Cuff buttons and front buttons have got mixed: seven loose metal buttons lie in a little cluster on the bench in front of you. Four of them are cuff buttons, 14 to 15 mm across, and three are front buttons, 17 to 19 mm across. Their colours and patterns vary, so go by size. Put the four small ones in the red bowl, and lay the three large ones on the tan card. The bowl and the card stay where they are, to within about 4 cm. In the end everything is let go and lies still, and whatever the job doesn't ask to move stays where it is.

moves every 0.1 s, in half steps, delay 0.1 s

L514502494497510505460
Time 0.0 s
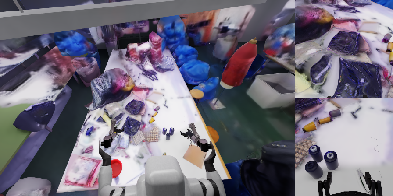C546 R583760388471556577593499536071e609746262 L419760399515556582598502480070e417746270

L528504487495518511460
L545502482494526517466
L558504477493530519485
L563504475493530519495
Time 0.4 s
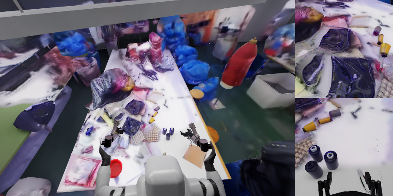C546 R583760388471556577593499536071e609746262 L428761395523561575593510464026e413743269

L567506473493530519500
L547504481496522513500
L547504481496522513500
L556504476495526515500
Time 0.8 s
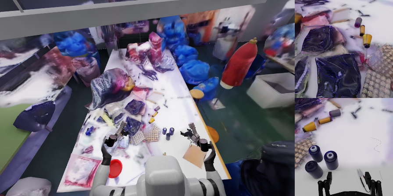C546 R583760388471556577593499536071e609746262 L439763390529567568583517447026e408738270

L547502481497522512500
L547502481496522513500
L559504475494526517500
L549502482496520513500
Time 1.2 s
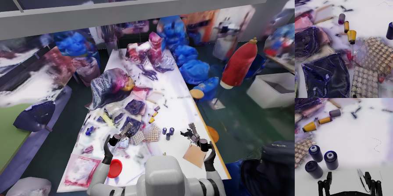C546 R583760388471556577593499536071e609746262 L451764385533573559571522433026e405734273

L547502481496520513500
L557506474494526517500
L547502481495522511500
L546504483495522511500
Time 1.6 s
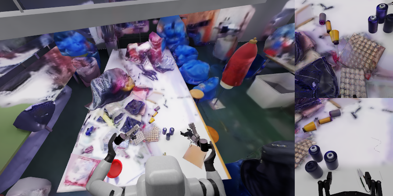C546 R583760388471556577593499536071e609746262 L461765381535578551557525422026e404731278

L555508478494526517500
L549506482496522513500
L551504483497522512500
L558512477495526515500
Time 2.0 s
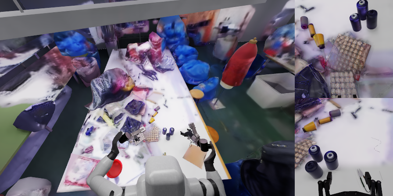C546 R583760388471556577593499536071e609746262 L470767376534584542542527413026e404727285

L549508482497522512500
L548510483496522513500
L557518479494526517500
L549514482495522511500
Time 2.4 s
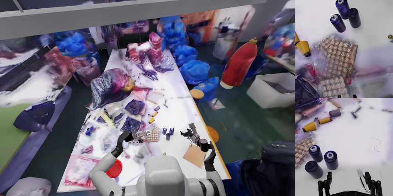C546 R583760388471556577593499536071e609746262 L481771372532589533523526406026e407724293

L546514483495522511500e516474541
L554522480495526515500e523468553
L545516484496522513500
L545518482496522513500
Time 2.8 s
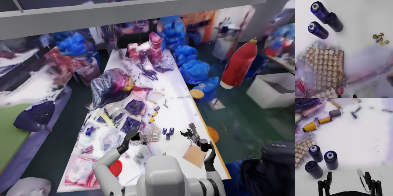C546 R583760388471556577593499536071e609746262 L491774367529593524506523403026e412720301

L553526479495526515500
L547522481495522511500
L543522485496522513500e536468544
L549530482494528517500e547460554
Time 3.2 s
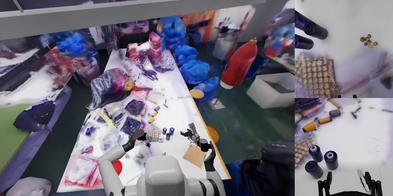C546 R583760388471556577593499536071e609746262 L500780363523596516488519402026e419717309

L540522486497522514500
L538526485496520513500
L547534481495526515500
L541528484497522512500e551470536
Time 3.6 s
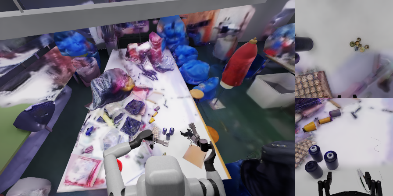C546 R583760388471556577593499536071e609746262 L509786360515598509469513406026e428712317

L536526486495520511500e552464534
L530526493497520514500
L533526487496518513500
L522520491497514510500
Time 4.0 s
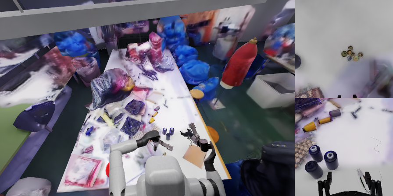C546 R583760388471556577593499536071e609746262 L516791356508600503456507410026e439708323

L518516495499512506500e537478516
L516514494497512505500e535474515
L512510499499510506500
L512510497499508506500
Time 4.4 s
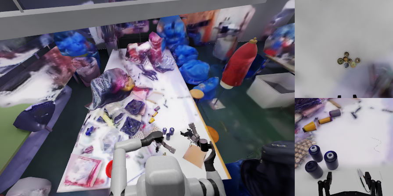C546 R583760388471556577593499536071e609746262 L519794355504600502449504414026e446706325

L512510495497508505500
L511508496498508504500
L510508498500506504500e525482508
L509508495500506504500e525478508
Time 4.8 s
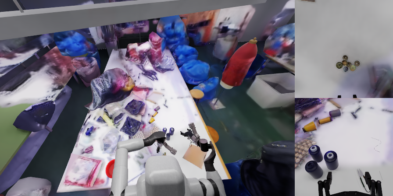C546 R583760388471556577593499536071e609746262 L521797354501600499445500416026e450705326

L503502504
hold
hold
hold
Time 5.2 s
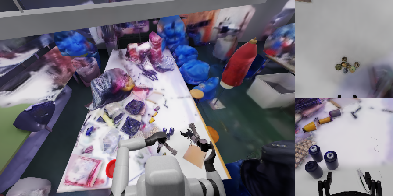C546 R583760388471556577593499536071e609746262 L521797354500600500443500418026e454704326

hold
L524510487
L539518475
L540520468
L529518476
L525516481
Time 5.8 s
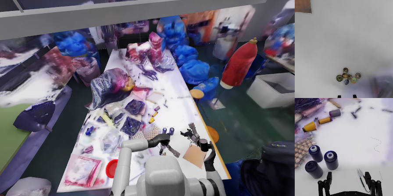C546 R583760388471556577593499536071e609746262 L529800350500600500443500418026e458706326

L521514484
L517510488
L513508491
L513508491
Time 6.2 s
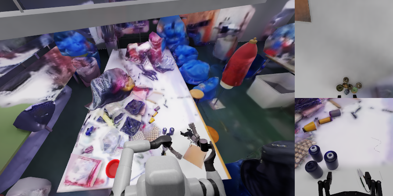C546 R583760388471556577593499536071e609746262 L532802347500600500443500418026e461707325

L512508490
L511508492
L511508492
L507506495
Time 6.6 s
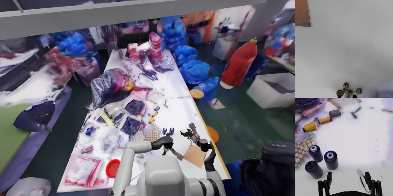C546 R583760388471556577593499536071e609746262 L535803346500600500443500418026e463708325

L504502497
L500502500
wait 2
L504504497
L507506495
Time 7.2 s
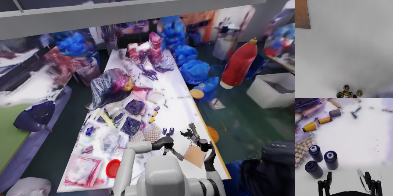C546 R583760388471556577593499536071e609746262 L535803345500600500443500418026e464709324

L510506494
L510506494
L511508492
L508508493
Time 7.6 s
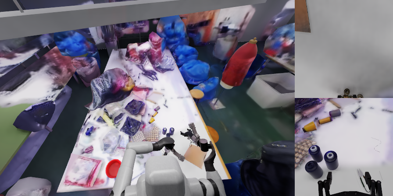C546 R583760388471556577593499536071e609746262 L537805344500600501443501418026e466711324

L506510492
L506512492
L506512492
L505510494
